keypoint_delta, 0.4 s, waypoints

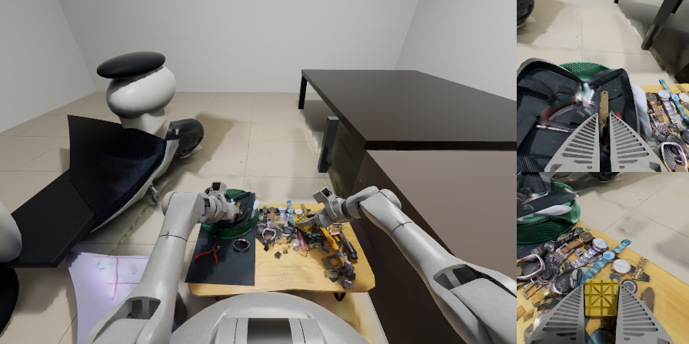R 206 699 612, -41 78 46, 75 0 66, 56. L -98 658 626, 23 73 64, 97 -17 -16, 15. Base. Camera 738, 0 58 81, 100 -1 0

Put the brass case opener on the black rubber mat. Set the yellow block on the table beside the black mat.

R491456485532502528471502473 L501451485498503493529498492 B500500500
